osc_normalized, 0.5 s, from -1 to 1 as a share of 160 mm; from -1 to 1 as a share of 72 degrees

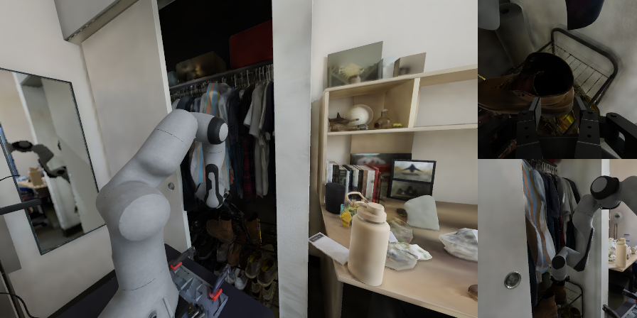R 584 70 -24, 57 -46 -68, -64 -76 -2, 39. Camera -133 -413 494, 84 52 -17, 52 -85 -7

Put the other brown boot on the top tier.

[-0.091, 0.238, 0.045, 0.046, 0.124, 0.233, -0.13]
